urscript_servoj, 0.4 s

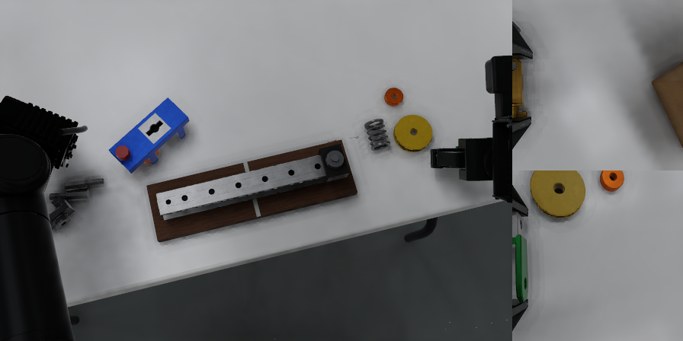R joints -11 -35 25 -89 -77 49 -47, 405 -283 19, 32 -8 -94, -15 -99 3, 81. L joints -33 5 9 -46 56 28 56, 518 339 19, 20 29 -94, 87 -49 3, 60. Camera 212 70 825, 27 -5 -96, -19 -98 0
servoj([-0.1961, -0.6118, 0.4331, -1.5478, -1.3492, 0.8585, -0.8146]) # right
rq_move(61) # right
servoj([-0.5788, 0.0944, 0.1524, -0.8074, 0.9829, 0.4911, 0.9848]) # left
rq_move(110) # left

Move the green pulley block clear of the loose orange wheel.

servoj([-0.2013, -0.6032, 0.4449, -1.5197, -1.3281, 0.8429, -0.7924]) # right
rq_move(159) # right
rq_move(210) # left
